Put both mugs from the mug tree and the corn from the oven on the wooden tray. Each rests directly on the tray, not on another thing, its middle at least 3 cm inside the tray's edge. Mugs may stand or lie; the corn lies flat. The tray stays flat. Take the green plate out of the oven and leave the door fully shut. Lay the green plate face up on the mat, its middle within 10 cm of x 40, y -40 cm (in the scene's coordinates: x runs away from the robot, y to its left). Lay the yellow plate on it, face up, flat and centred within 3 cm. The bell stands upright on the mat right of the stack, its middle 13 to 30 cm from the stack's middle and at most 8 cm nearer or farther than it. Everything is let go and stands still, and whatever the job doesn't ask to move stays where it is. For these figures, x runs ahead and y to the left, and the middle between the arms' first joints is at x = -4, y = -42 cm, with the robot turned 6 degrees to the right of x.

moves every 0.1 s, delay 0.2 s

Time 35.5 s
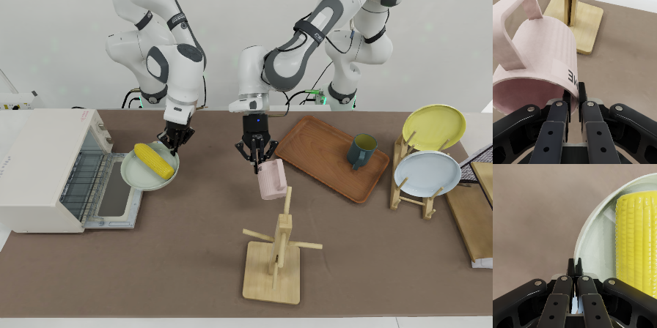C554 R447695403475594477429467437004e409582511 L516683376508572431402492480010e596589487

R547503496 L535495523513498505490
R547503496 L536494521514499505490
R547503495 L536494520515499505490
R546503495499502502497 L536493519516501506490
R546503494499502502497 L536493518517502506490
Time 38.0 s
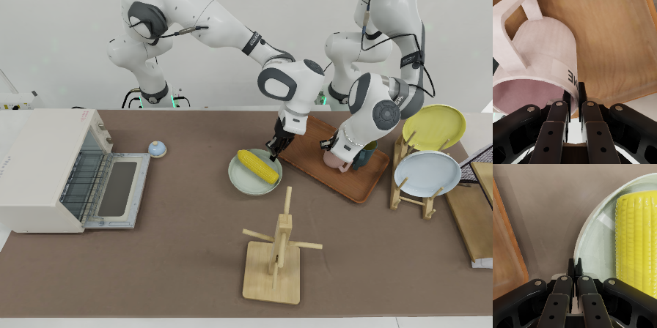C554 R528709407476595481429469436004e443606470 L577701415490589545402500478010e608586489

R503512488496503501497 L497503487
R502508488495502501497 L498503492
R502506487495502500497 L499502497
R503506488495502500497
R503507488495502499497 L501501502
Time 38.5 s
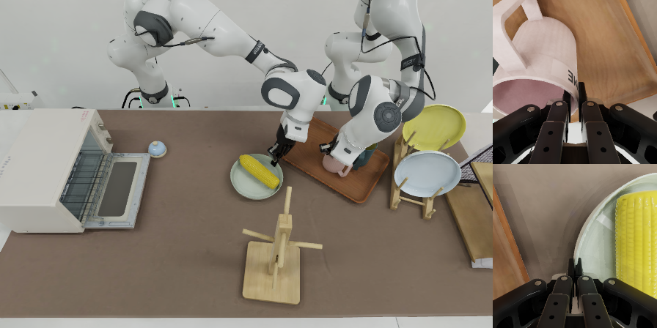C554 R529715407474595482429469437004e445609467 L575701410489590543402498479010e608587487

R503507488495502499497 L501501502
R503505488495502499497 L501501502
R502503488495501500497 L501501502
R502500488495501500497 L501501502
R502500488495501500497 L501501502
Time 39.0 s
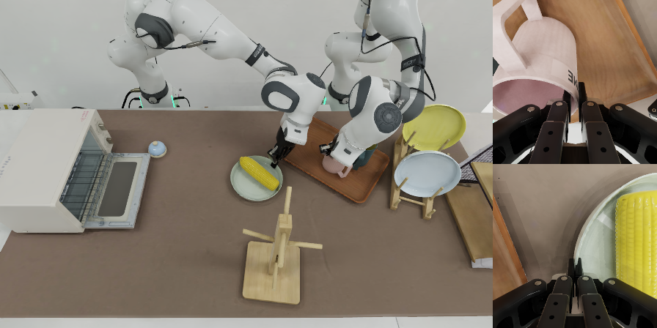C554 R529717407474595482429469437004e446610467 L575701410489590543402498479010e607587486

R502500488495501500497 L501501502
R502500488495501500497 L501501502
R503500491496502499497 L501501502
R503500494 L501501502
R502499497 L501501502
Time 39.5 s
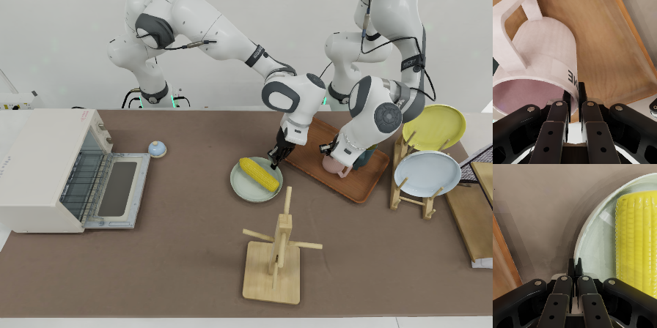C554 R529717405474594479429466438004e446611467 L575701410489590543402498479010e607587486

R501499499 L501501502
L501501502
L501501502
L501501502
L501501502
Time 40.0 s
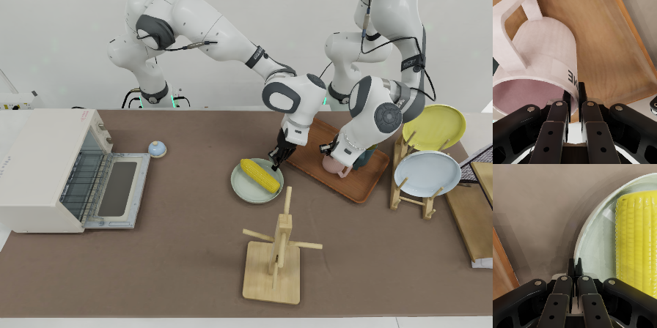C554 R530717404474594478428466440004e446611466 L575701410489590543402498479010e608587486

R499499500500500500526 L501501502
R499499500500500500526 L501501502
R500499500500500500526 L501501502
R499500501500500500514 L501501502
R503486504 L501501502
R507472508 L501501502
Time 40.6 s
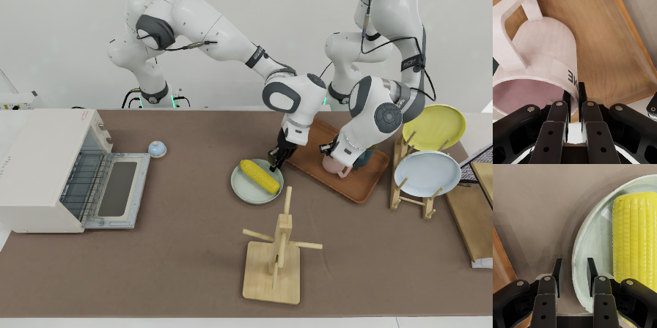C554 R530717404474594478428466440030e447611467 L575701410489590543402498479010e608587486

R509459511 L501501502
R506462513 L501501502
R496459516502502503470 L501501502
R487459517503504504470 L501501502
R483464516503505504471 L501501502
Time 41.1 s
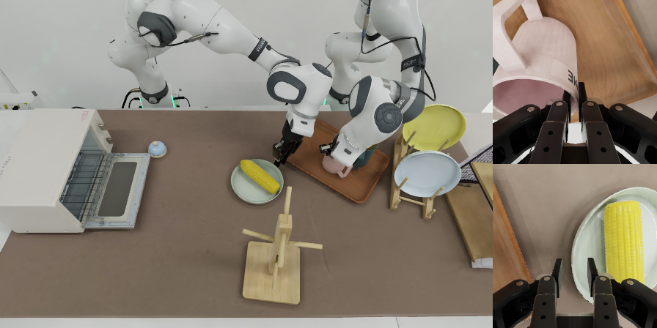C554 R534707405474593475428464441030e447609469 L575701410489590543402498479010e608587486

R472473514502508505487 L501501502
R461483512502510507500 L501501502
R452493511501512508500 L501501502
R445500509501513508500 L501501502
R441503509501513508500 L501501502
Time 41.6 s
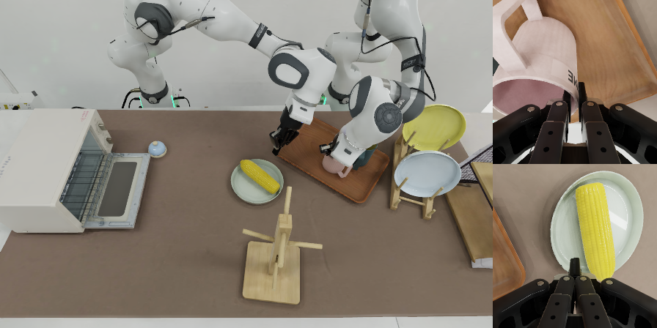C554 R525697406466591476425458448000e445605472 L575701410489590543402498479010e608587486

R439502510500513508500 L501501502
R438501510500513508500 L501500502500500499530
R438500511500513508500 L501500502500500499530
R439499511500513508500 L501500502500500499530
R440500511500513507500 L500487499499500499517
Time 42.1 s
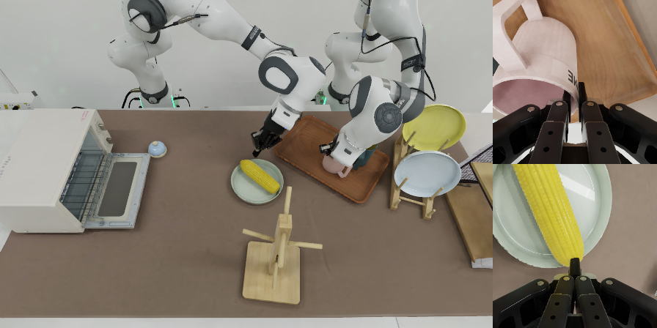C554 R507698405452585479424448462000e441602474 L576702410489589543402499479022e608587486

R441500511500514507500 L499473495
R443500512500513507500 L494458493497499499538
R445500512501513506500 L489446493496497498538
R455500513501510505500 L487448494496496498537
R454500512501511505500 L477457492494492496523
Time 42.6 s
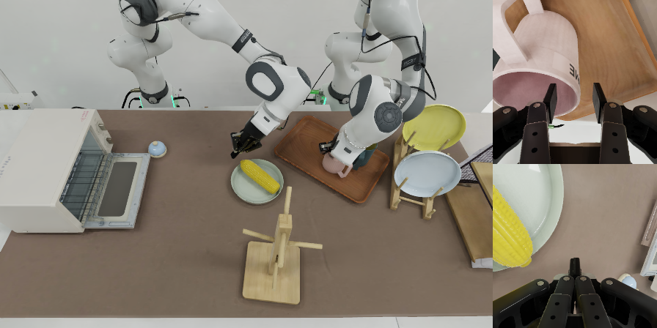C554 R489699404441579483424439476000e437599475 L575697410489589544402498479055e607587488

R451499513501512506500 L467469491493489495510
R445500512500513507500 L458481490493486495500
R442500512500513507500 L451488487491485495500
R442500511500513507500 L450493485490485495500
R442500511500512506500 L450494484490485495500
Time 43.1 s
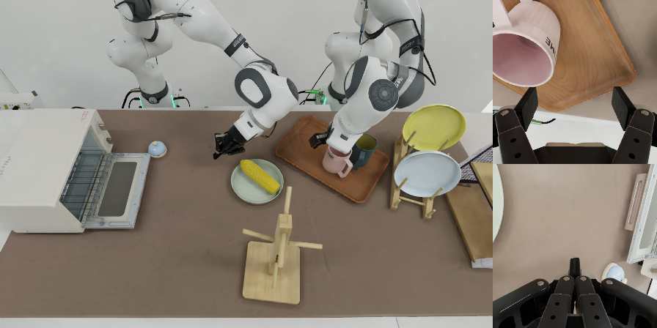C554 R473700404433573490428432488000e434597475 L565689408490593536405501469078e606586492

R442499511500510505500 L451495483490485495500
R443499511500509505500 L452497483491485494500
R442499511500507504500 L453498481491485494500
R442500510500505503500 L453499479490485493500
R443500508500503501500 L453499477490485493500
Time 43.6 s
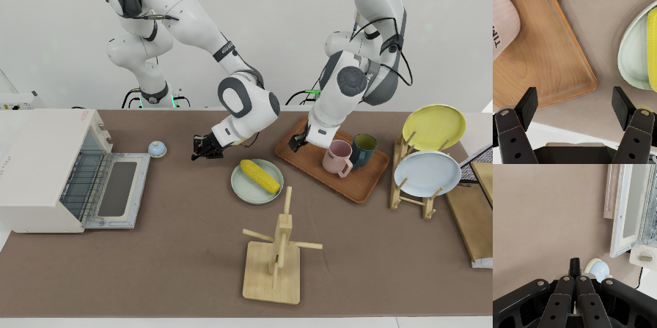C554 R455701404427568498432427498000e430595476 L548689405489596524411502454078e604586492

R445505508 L452499477490485493500
R446509508 L452498476490486493500
R447515509 L452499476490486493500
R449520509 L451499476489486494500
R454523509 L453502477490486494500
